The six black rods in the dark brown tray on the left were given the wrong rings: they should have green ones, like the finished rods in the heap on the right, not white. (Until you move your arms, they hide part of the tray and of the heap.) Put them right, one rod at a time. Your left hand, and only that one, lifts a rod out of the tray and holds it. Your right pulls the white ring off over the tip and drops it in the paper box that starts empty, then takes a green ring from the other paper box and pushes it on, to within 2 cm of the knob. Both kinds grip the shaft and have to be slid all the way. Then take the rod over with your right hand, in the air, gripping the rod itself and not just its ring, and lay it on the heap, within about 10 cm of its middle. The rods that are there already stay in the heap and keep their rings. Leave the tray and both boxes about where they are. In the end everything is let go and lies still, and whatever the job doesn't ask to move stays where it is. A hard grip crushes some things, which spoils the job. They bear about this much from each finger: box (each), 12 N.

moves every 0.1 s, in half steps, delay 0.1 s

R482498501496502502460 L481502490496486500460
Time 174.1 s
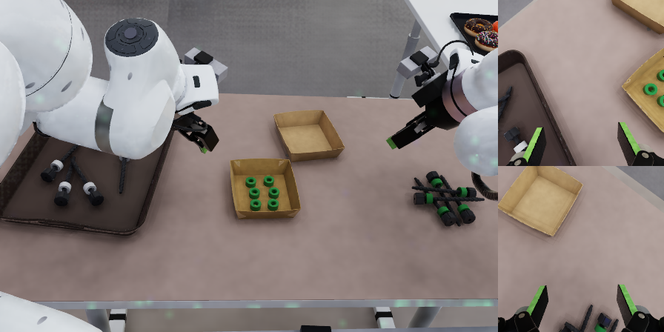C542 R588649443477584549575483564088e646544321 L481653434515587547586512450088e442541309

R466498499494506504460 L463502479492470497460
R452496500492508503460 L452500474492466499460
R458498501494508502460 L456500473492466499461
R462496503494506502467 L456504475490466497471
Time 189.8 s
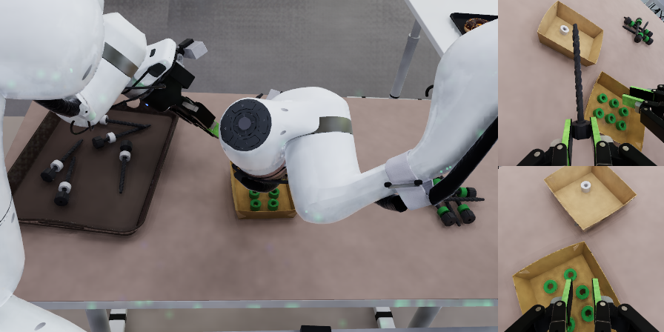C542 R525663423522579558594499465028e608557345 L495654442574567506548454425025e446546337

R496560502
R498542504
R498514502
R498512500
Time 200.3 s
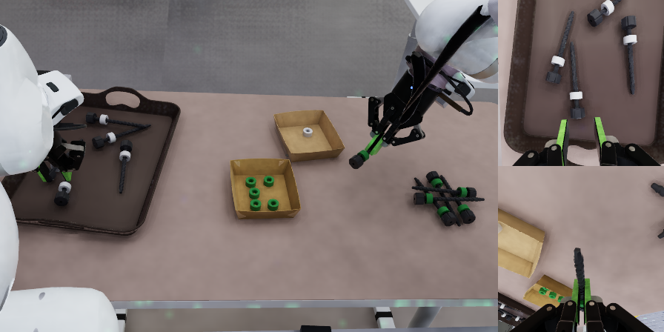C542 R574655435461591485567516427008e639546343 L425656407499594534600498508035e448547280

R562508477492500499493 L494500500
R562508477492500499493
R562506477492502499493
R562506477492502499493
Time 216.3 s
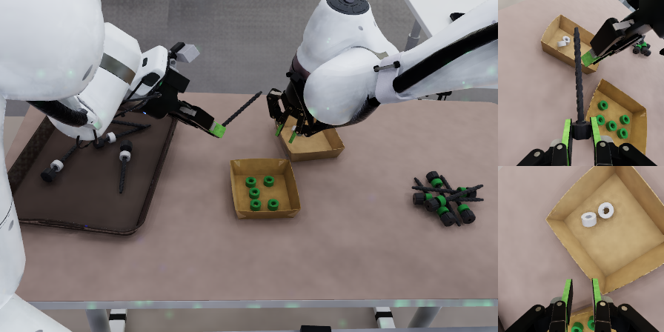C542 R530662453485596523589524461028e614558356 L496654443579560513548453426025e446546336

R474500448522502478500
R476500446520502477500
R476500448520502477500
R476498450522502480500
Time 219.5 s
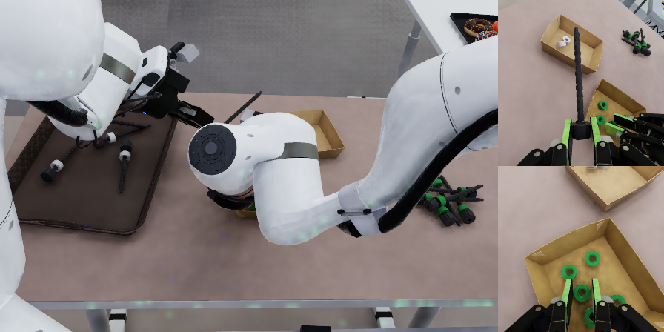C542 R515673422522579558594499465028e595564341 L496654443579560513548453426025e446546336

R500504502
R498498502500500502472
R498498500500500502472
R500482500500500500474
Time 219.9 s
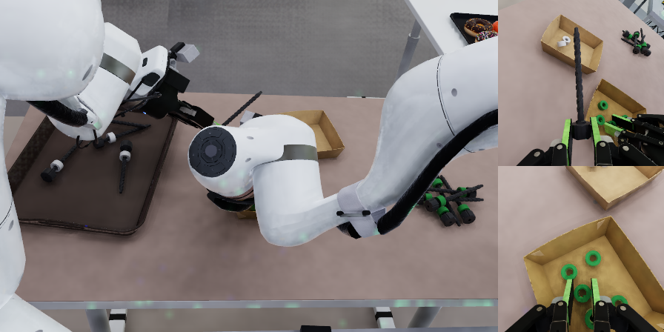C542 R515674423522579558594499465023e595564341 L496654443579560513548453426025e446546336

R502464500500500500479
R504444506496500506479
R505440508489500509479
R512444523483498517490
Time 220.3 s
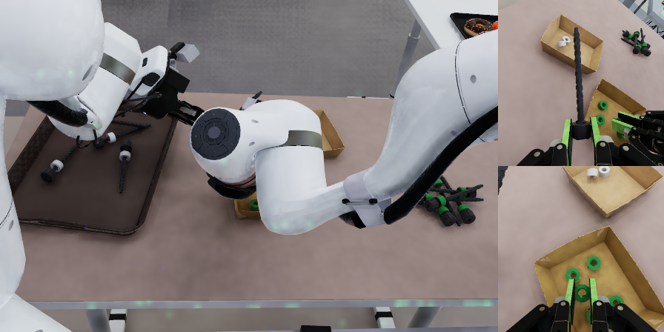C542 R515667423521579557594501465021e598562341 L496654443579560513548453426025e446546336

R516452531478498522490
R521462540476498526490
R521466540474500526490
R521472542474498526490
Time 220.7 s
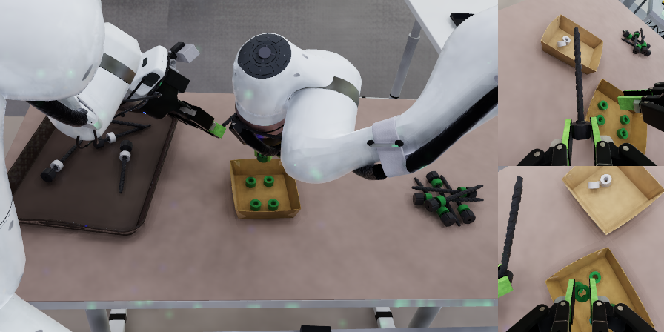C542 R519655431506590544593511464021e609556344 L496654443579560513548453426025e446546336

R525476544474498526490
R526478550476498526490
R522478550476498526490
R514478551476498526490
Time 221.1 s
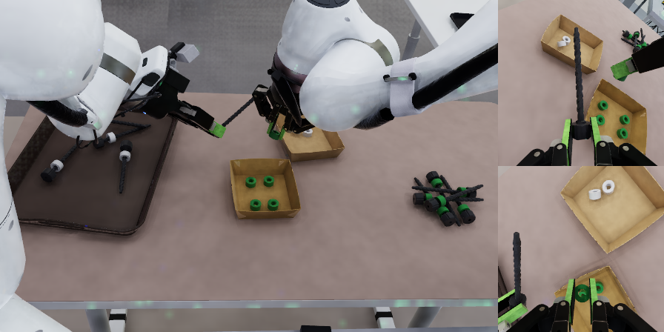C542 R524650442489596527589522461021e616554348 L496654443579560513548453426025e446546336

R512478555474498526490
R506480559474498526490
R499480560476498526490
R494480556476498526490
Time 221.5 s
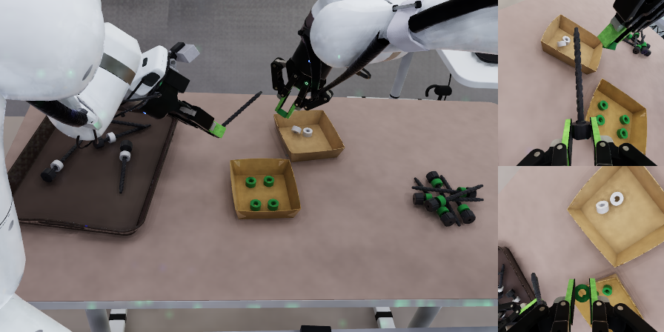C542 R527645454470595510584531456021e618556355 L496654443579560513548453426025e446546336

R490482547478498522490
R491488533485498515490
R482492523487500515490
R477494516485500517490
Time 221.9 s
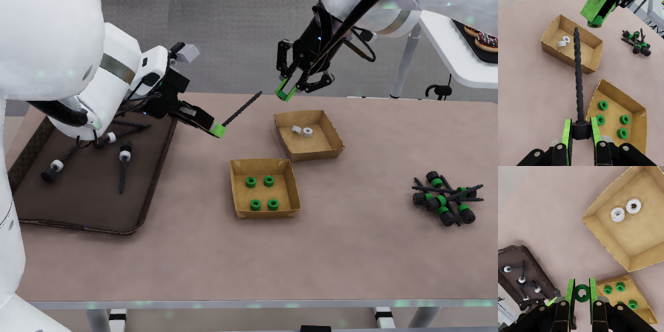C542 R526642463457590497580536452021e617561364 L496654443579560513548453426025e446546336

R480494521485498517490
R489498515491498509490
R485496507493500510490
R484496503493500510490
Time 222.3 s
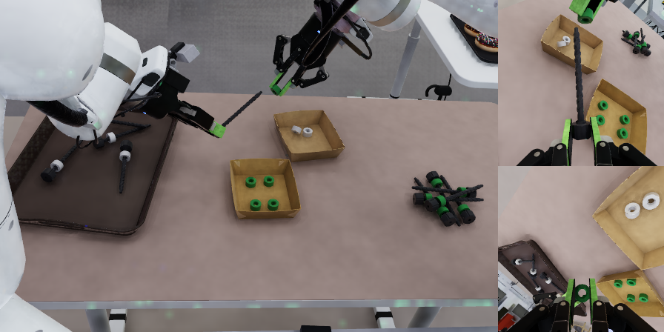C542 R523642466449585489577539449021e616565370 L496654443579560513548453426025e446546336

R487498509491500509490
R487500511491500509490
R481498507491500509490
R485498507493500510490
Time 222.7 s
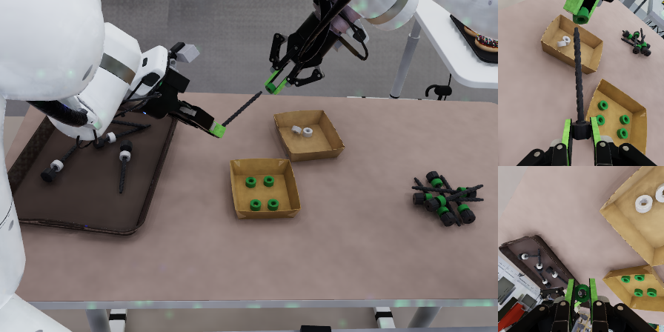C542 R521642467444581485574541446021e615568373 L496654443579560513548453426025e446546336

R494498506
hold
hold
hold
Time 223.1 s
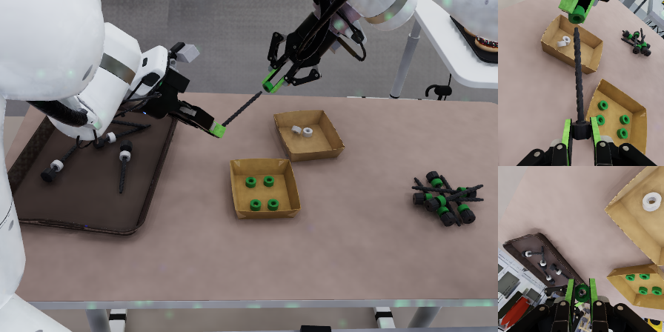C542 R520642468441579483572542445021e615569375 L496654443579560513548453426025e446546336

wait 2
R492502495
R487506491
R479512484
R477514482
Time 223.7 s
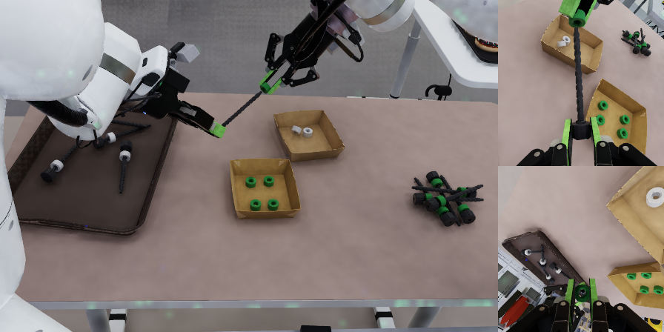C542 R518642466441579482573542445021e615569374 L496654443579560513548453426025e446546336

R472516476
R468516469
R461520461
R455524458
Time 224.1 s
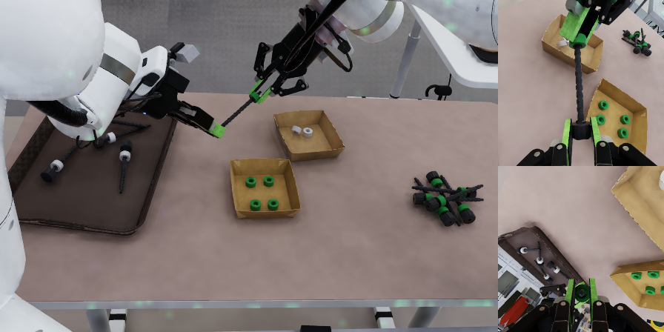C542 R512645461441579482573542445021e613569373 L495654443579561513548453426025e446546336

R455524458
R457524461
R476514478
R479512482
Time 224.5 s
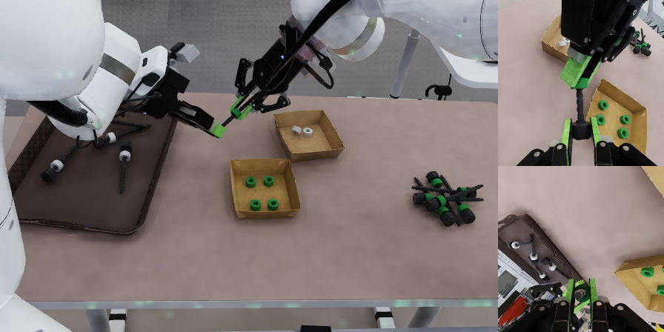C542 R503649453441579482573542445021e610569370 L495654443579560513548453426026e446546336

R477512480
R474514476
R479512484
R488506493
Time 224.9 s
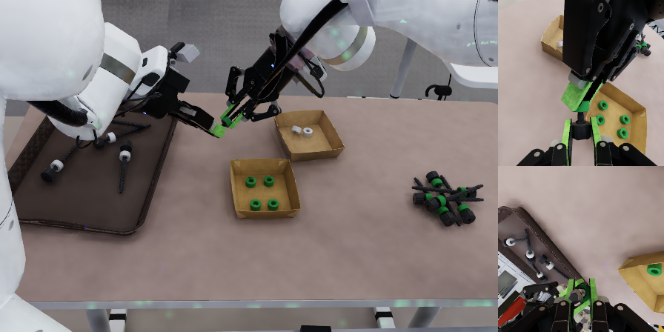C542 R499652448441579483573542445021e609569369 L496654443579560513548453426026e446546336

R492504497500500500514
R494504498500500500509
R498502502506502496509
R502500506511506493500
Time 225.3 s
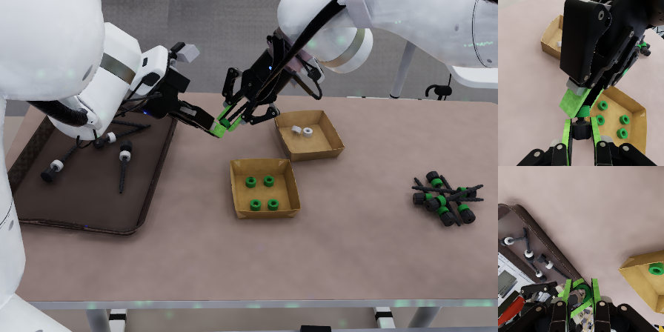C542 R498652448442579483573542446029e608568368 L496654443579560513548453426025e446546336

R510494507519512483500
R515490507526516478500
R517490509530518478500
R517494509530518478500
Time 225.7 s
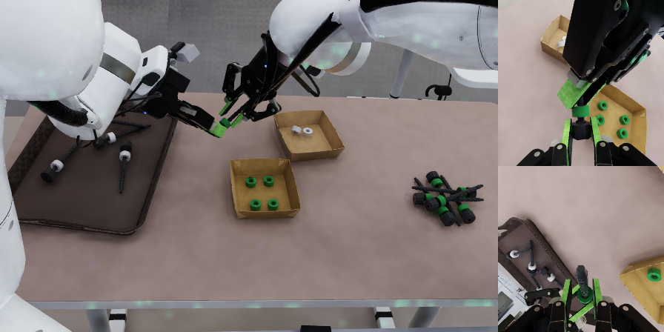C542 R499651450450587500573542446030e607565363 L496654443579560513548453426025e446546336

R515500509519512483470
R508496503511508491470
R506498504504502496472
R506500504502500498482
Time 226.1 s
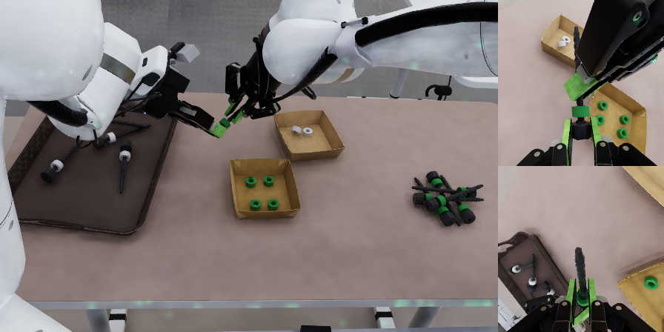C542 R501650451459590514573542445018e606563358 L496654443579560513548453426025e446546336

R498500498500500500491
R498500500500500500492
R498500500500500500492
R498500500500500500492 L498498498500500500514
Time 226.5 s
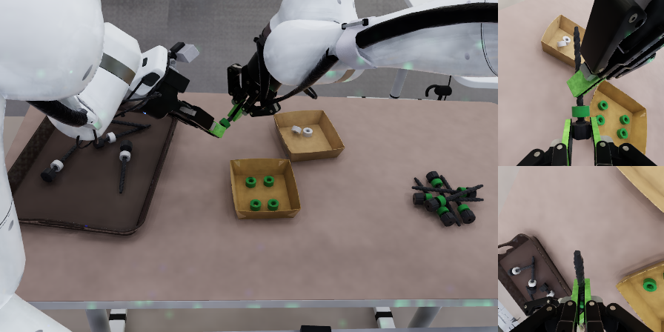C542 R502650451460590515573542446008e606563357 L496654443579560513548453426025e446546336

L494498498500500500510
R508496507 L473490490500500502510
R519492517496502500492 L451484482500500504500
R538486525492502499492 L436484477495496510500
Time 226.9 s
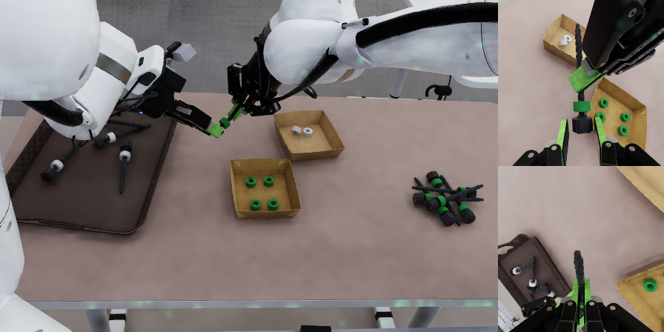C542 R503649452460590515573541445008e607563358 L492653442578561513549454426035e445545334

R550482526490502499492 L434492477491492513500
R559490511490502499492 L435500481491490517500
R561500495490500499492 L433500481491490517500
R564508481492500499492 L431500481490488519500
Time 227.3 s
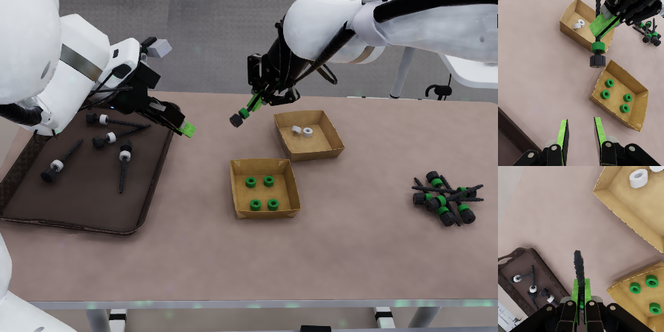C542 R513647456461591509572537441008e611561359 L478652438571569514557455432035e440543327

R566508477492502501492 L431500481492488519500
R568508475490502501492 L433500479494488520500
R568508477490502499492 L433502479495486518500
R568508479490502499492 L431500481494486520500
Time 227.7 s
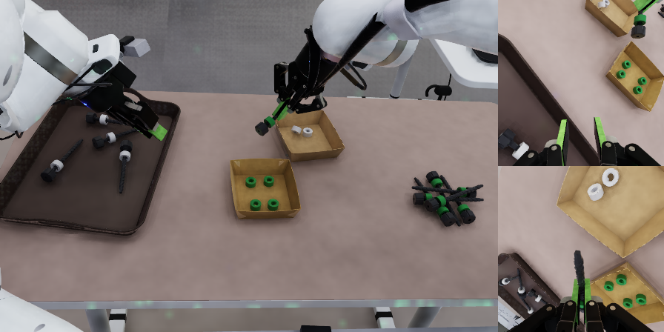C542 R527649452461592503571532437008e618556356 L464652435560578517569460440035e436542320

R564508477492502499492 L433502481494486520500
R566510475492502501492 L433500481496486520500
R568510477492502499492 L433502481499486518500
R568508477490500499492 L431502481499486518500
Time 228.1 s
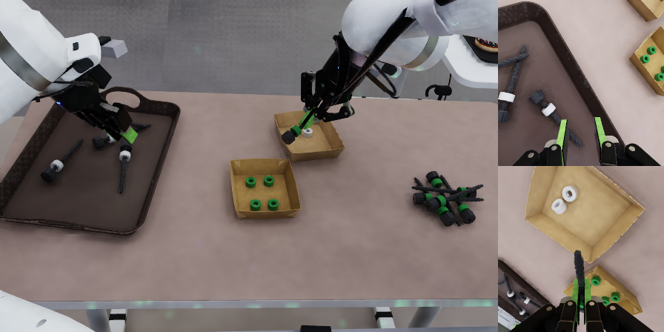C542 R540651448461592498570528434008e624552352 L449652431547586520580469449035e433542312

R566506477490500499492 L431504481499486518500
R566508477490502501492 L433504481501484518500
R568510477492502501492 L433506481503484518500
R566510477492502499492 L433506481502484520500
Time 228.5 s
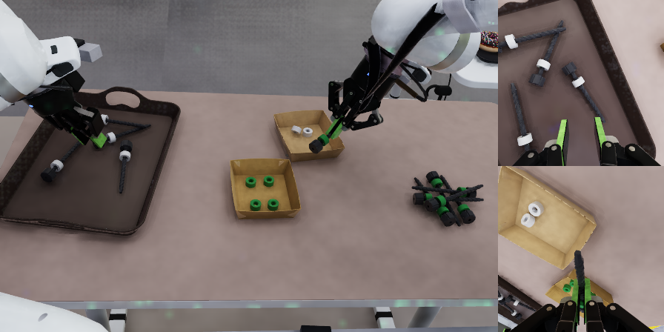C542 R552652444462592492569523432008e630550350 L437653428535591524587478457035e433542307

R566508477490502499492 L433508483503484518500
R566508477490502499492 L433508483505486518500
R568508479492502499492 L433510481505486518500
R566508477492502499492 L441508483505486516500
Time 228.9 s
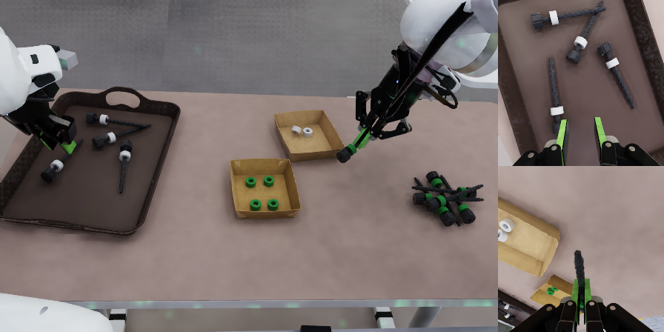C542 R568655439462591486568517428008e635548346 L421655424518594530594492468035e434542301

R566508475490502499492 L451508486503488514500
R568508477490500499492 L473504492501494508500
R568508479492500499492 L492500497
R566508477492502499492 L502498502
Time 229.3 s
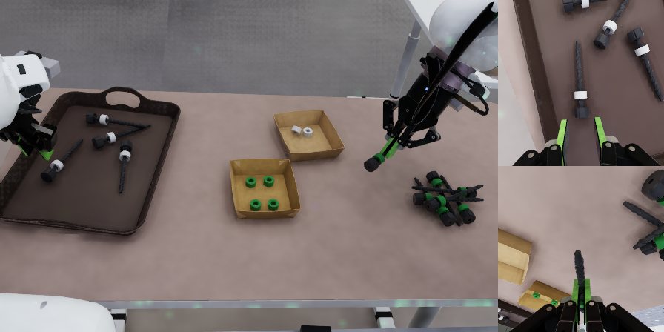C542 R580656435462590481567513427008e639547344 L412657422509594533597500474035e435542300

R568508477492502499492
R568510477490502499492
R566512477490502499492
R537508487
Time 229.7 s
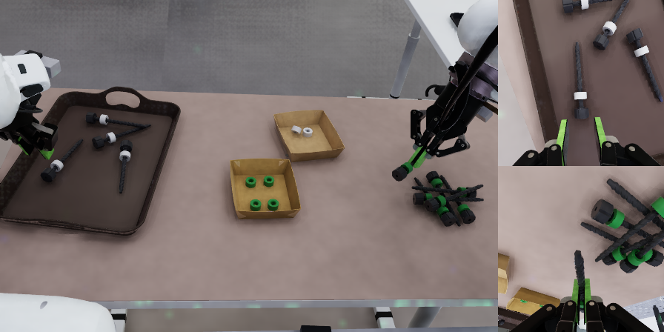C542 R595658430461589475565507424008e644546342 L412656422509594533597500474035e435542300

R531508488496500500492
R533510486
R543516485494500500492
R525508492
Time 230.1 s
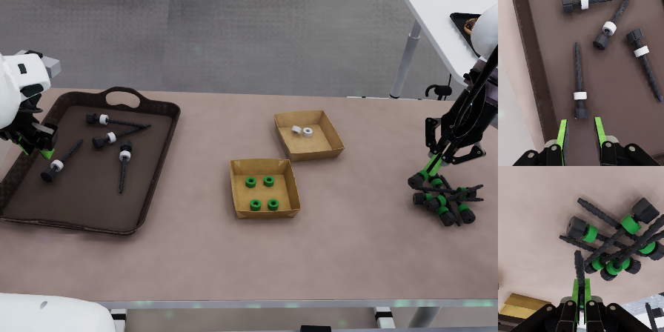C542 R603661428461588472565504424008e645546342 L412656422509594533597500474035e435542300

R515506493496500498492
R516510495
R523512494
R518510495498500500492
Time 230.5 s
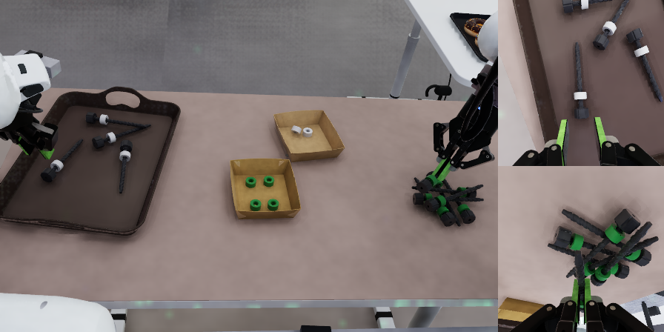C542 R607662427462587470564502423008e645546342 L412656422509594533597500474035e435542300

R514508495
R512508495498500500492
R514508495
R516508495498500500492
